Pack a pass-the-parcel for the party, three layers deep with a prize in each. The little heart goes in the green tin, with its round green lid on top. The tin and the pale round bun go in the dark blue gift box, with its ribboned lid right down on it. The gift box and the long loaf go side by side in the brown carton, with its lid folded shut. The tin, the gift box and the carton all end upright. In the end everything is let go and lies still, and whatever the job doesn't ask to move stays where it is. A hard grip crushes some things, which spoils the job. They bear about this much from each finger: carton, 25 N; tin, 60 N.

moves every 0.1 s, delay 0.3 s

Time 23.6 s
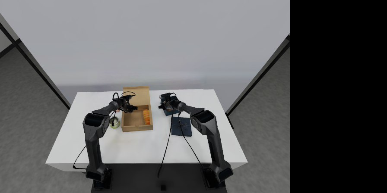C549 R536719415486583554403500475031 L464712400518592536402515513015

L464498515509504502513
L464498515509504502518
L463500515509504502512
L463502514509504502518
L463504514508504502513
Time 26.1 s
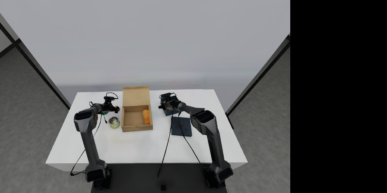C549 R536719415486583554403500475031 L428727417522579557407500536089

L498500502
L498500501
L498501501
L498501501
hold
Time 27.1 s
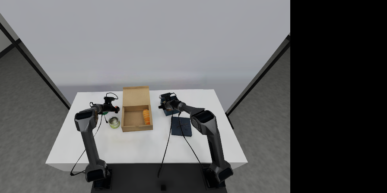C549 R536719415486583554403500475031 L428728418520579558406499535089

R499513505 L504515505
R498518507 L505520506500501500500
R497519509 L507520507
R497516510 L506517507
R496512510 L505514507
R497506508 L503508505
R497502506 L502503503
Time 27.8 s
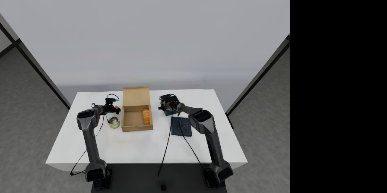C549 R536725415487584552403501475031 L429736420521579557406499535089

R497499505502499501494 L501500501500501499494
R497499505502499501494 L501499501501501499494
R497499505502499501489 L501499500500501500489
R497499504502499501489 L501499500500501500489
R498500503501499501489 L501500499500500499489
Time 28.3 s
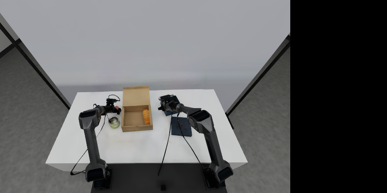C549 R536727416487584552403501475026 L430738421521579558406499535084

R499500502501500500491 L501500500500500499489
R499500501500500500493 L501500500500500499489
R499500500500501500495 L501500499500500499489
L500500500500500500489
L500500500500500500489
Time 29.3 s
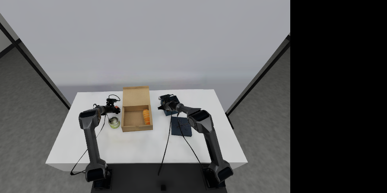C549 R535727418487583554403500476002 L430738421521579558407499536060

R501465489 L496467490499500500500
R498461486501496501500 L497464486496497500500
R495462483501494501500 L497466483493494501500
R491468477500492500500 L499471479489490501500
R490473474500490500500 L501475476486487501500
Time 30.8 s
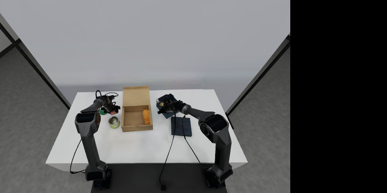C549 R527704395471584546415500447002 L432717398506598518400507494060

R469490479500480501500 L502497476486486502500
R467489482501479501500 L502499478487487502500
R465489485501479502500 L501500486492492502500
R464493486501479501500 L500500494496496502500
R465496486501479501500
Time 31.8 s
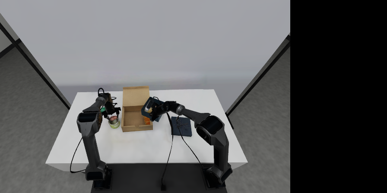C549 R502701381452584524456500410002 L433716385503600493405501469060

R464496487500479502500
R466496489500480502500
R475496492500486502500
R478496494500488501500
R479496496499490501500
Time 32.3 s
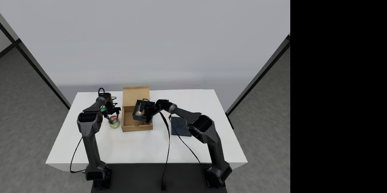C549 R489702376447584510482500402002 L433715386502600493405500470060

R480496497500490502500
R484496496500491501500
R487496497500492501500
R488495498500493501500
R489495499500494501500
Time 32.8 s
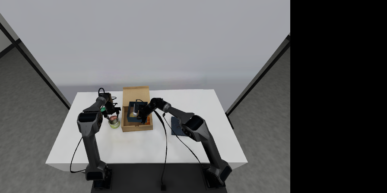C549 R481703376446584502495500400002 L433715386502600493405500470060

R490496499500494501500
R490496498500494501500
R492496498501494501500
R494495497501496501500
R496494497501497501500
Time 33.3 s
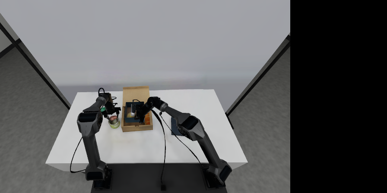C549 R477703376446584498501499400002 L433715386502600493405500470060

R498494498
R498493498
R498494498
R498494498
R499494498
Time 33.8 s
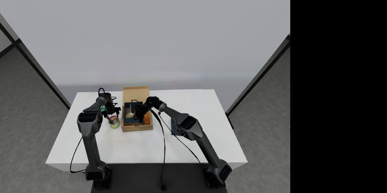C549 R476704376446584497503499400002 L433715386502600493405500470060

R499495499
R499496499
R499496499
R499497500
R499497500
R499497500
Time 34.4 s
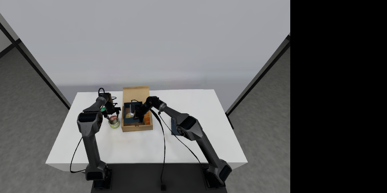C549 R475703376446584497505499400002 L433715386502600493405500470060

R499497500
R499498500
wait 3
R500505502
R499510503500501501500
R499519503 L500505500
R500529504 L500510500
R501538504 L500515500
R501544503 L500517499
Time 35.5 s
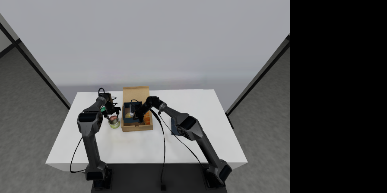C549 R475703376444583497505500400002 L433716386502600493405500470060

R502546503 L500517497
R502544502 L500515496
R502537502 L499514497
R502531501 L499514497
R501525501 L499514497
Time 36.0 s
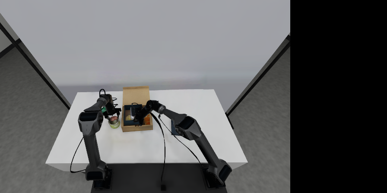C549 R475716376444583497505500400002 L433721386502600494405500470060

R501523501 L499514496
R502519500 L499510496
R502515500 L499507496
R503513500 L499505496
R503512500 L499504496
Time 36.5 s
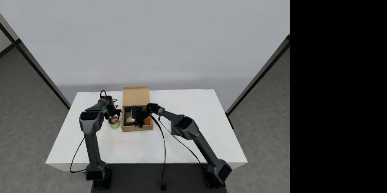C549 R474722376444583497505500400002 L433724387502600494405500470060

R503512500500500499507 L499503496499500500514
R503512500500500499507 L499502497499500500512
R503511499500500498506 L499501499499500500507
R503509499
R503509498
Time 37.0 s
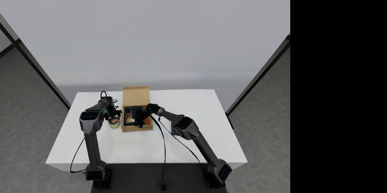C549 R474722377443582498505501400006 L433725386502600493405500470071

R503507498
R503496498 L499491500
R504485499 L499482501
R505473499 L493479508503501501500
R506464499 L486476516507503501500
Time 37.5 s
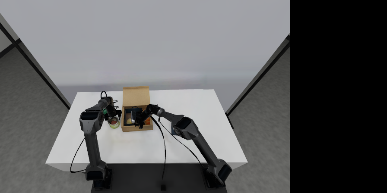C549 R475724376444583498505501400007 L433726386502600493405500470071

R514463498499503500500 L481484523510504502509
R521467499499507499500 L477492526511504502509
R529476500498512498500 L476498529511504502510
R533483501499515498500 L476500532512505502506
R535487503500517498500 L476503531511505503508
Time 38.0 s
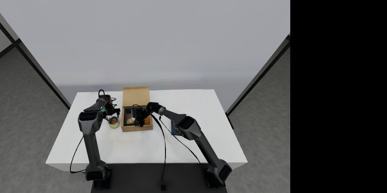C549 R478715375445584499502500400007 L429721389500600498404500472079

R536488504501517498500 L476504530512505503505
R535487505501517497500 L476504530512505503507
R535486505500517498500 L476504531512505502505
R535486504500517498500 L476505531512505502506
R535487503500517498500 L477506530512505502500
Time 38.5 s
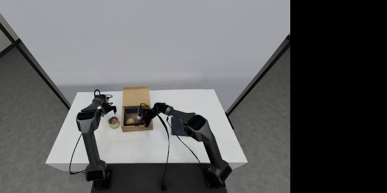C549 R492712374450586508481498402007 L419724400498599512403501477090

R535487503501517497500 L478508530512505502505
R534488503501517497500 L480509529512504502500
R525489504501512499500 L487505522509503501500
R522490504501511499500 L489504520508502501500
R520490504501510499500 L490503519508502500500
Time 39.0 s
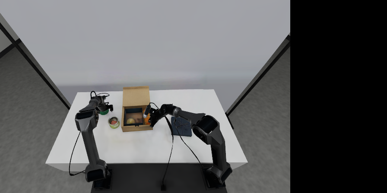C549 R505709373457589517459498409007 L409729410495597525401499484098

R520490503501510499500 L490503519508502500500
R517491504501508499500 L493502517507502500500
R514491504501506500500 L493501514506501500500
R512492504502505500500 L494500513506501500500
R512492503502505500500 L494500513506501500500
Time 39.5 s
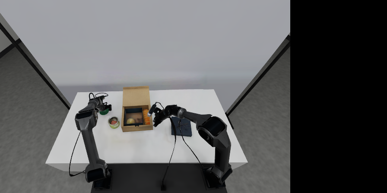C549 R513707373462590521447498415007 L405733415495595532401499487098

R512492503502506499500 L494500513506500500500
R511492504501506499500 L494499513506500500500
R510492504501505500500 L495499512505500500500
R507493504501503500500 L497497510504500500500
R505493503 L498495508504500500500
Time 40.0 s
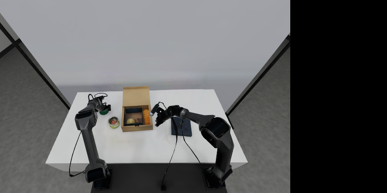C549 R517707373465591523442499419007 L403735417495593536401499489098

R503494503 L499494507503500500500
R503494503 L499495506503500500500
R503493503 L499495506
R503494503 L499495506
R502495502 L500495505
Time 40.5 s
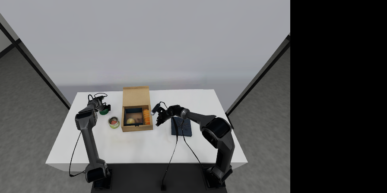C549 R518706373466591524440499420007 L402736418495593537401499489098

R501497501 L500496504
L500498502
L500498501
hold
hold
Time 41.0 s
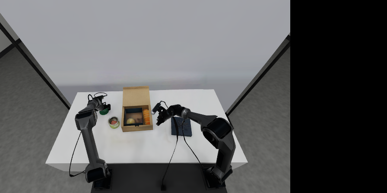C549 R518705374466590525440500420007 L402735419495592539401499489098

hold
R509500498500503500500 L499506500
R517499496500506500500 L499512500
R526500495500509500500 L499515500
R530500496501511500500 L500516499
R532499497501512500500 L500515498
R533499497502512501500 L500512499
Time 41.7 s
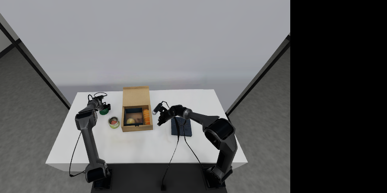C549 R523704372467591526436499423007 L402736420495591540401499489098

R533499497502512501500 L500509499
R533499497502512500500 L500507499
R532499497501512500500 L500505499499500500495
R532499497501512500500 L500504499500500500495
R533499497501512500500 L500504499499500500492
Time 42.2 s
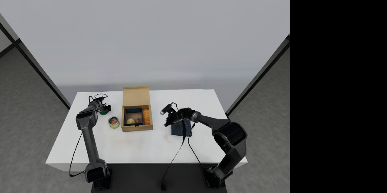C549 R537704370472591531424499435007 L402740420495592540401499489098

R533499496501512500500 L500504498499500500492
R533499496501512500500 L501504498499500500492
R533499496501512500500 L501503497499500500492
R533499496502512500500 L501503498499500500492
R533499496502512500500 L500503498499500500492
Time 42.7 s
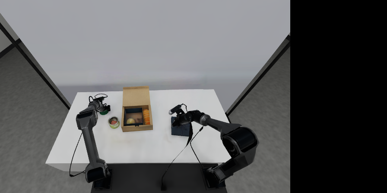C549 R551703368478591535414499449007 L402740420495591541401499489086

R533499496501512500500 L500503498499500500495
R533499496501511500500 L500503498499500500495
R533499496501511500500 L501502498499500500506
R533500495501511500500 L501502498
R533500495501512500500 L500494498
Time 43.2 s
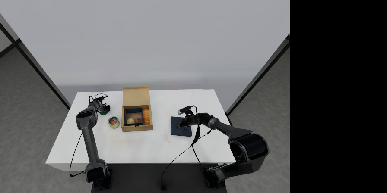C549 R564702365485591539407500464007 L402740420495591541401499489083

R533500495501512500500 L500485498
R533499495501512500500 L501476497
R533499495501511500500 L501466497
R533499495501511500500 L504460496501503500500
R533500494500511499500 L507459493502506500500
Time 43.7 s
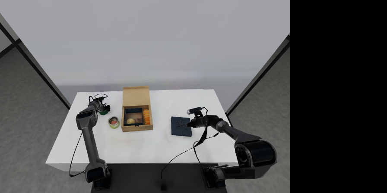C549 R578701363491591541402500480007 L402739419495592539401500489083

R532500493500511499500 L513466487501511500500
R532500493500511499500 L518472482501515500500
R533501492499511500500 L521477479501517500500
R533501491499511500500 L523479479501518500500
R532501491499511500500 L523480480502519500500
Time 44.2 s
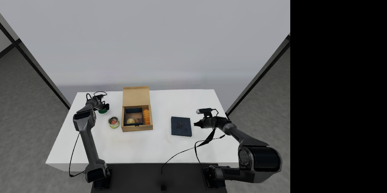C549 R592700361499590544400500497007 L405728415499592539400499498083

R531501491499510500500 L523480480503519500500
R528501492499509500500 L524482479502519500500
R526501492499508500500 L524484479502518500500
R516501495499505500500 L524487478502519500500
R507501498 L526490477502519500500
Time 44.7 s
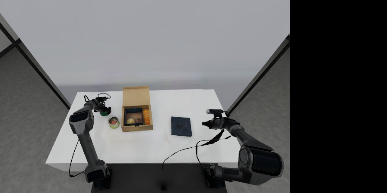C549 R607700358507590543401500516007 L414723404510592537403500525083

L528492477502519499500
L528493478502519499500
L522493486502514499500
L519492488502512500500
L518492489502511499500
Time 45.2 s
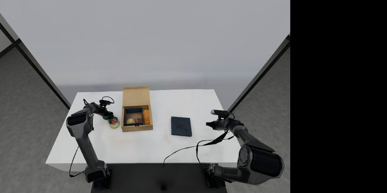C549 R610700357509590542402500519007 L421723395518592534411500546083

L518493488502511499500
L516493490502510499500
L515493492502508499500
L514492494501507499500
L513492494501507499500
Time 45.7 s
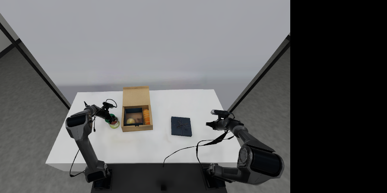C549 R610700357509590542402500519007 L426723390522592532418499558083

L513492494501506499500
L513493493502507499500
L512493494502506499500
L510492497502504499500
L508491500502502499500
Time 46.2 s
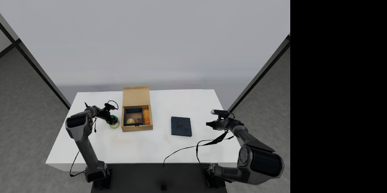C549 R610700357509590542402501519007 L429723387524592530423499564083

L506491501
L506492501
L506492501
L505493501
L503496500
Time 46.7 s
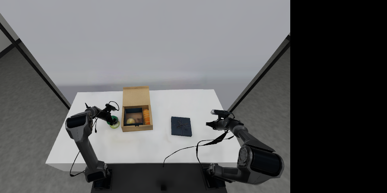C549 R610700357509590542402501519007 L430723387525592530425499566083

L502498499
hold
hold
hold
hold
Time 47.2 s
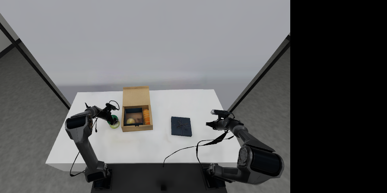C549 R610700357509590542402501519007 L432721387526591531425499566084

L502503500
L504506500
L503507501
L501508501
L499509501
L498511501
L498509501
L498508501
L498506501
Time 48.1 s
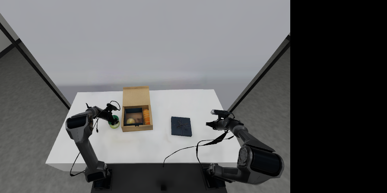C549 R610700357509590542402501519007 L433722387527591531426500567084

L498506501
L498506500499500501516
L497506500499500501516
L498505501500500501510
L498503501
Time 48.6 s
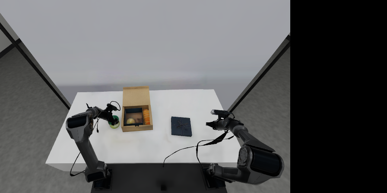C549 R610700357509590542402501519007 L433723387527591531426500567089

L498501501
hold
L499503499500500499500
L497507498501499498500
L496510497501499497500
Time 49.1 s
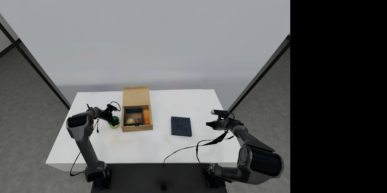C549 R610700357509590542402501519007 L433724387526591531426499567098

L494511496501498497500
L494507497
L496504498
L497501499
L498501499
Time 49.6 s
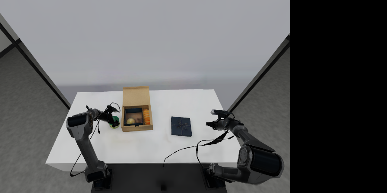C549 R610700357509590542402501519007 L433727386529590532426500567098

L498501499500499500495
L498501499500499500495
L498500499500499500490
L498500499500500500490
L499500500500500500490
